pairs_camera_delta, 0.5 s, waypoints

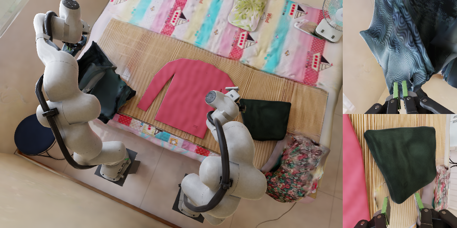R 432 -20 1198, 68 20 70, 72 -2 -70, 46. L -593 -386 1109, -47 27 84, 81 52 28, 8. Camera 1338, -1 -28 -96

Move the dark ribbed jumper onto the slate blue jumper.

R: position x=+36 y=-40 z=+115 rotation rx=-8.6 ry=+8.4 rz=-2.4 grip=-1 | L: position x=+75 y=+20 z=+82 rotation rx=+6.2 ry=-17.6 rz=-2.3 grip=-8
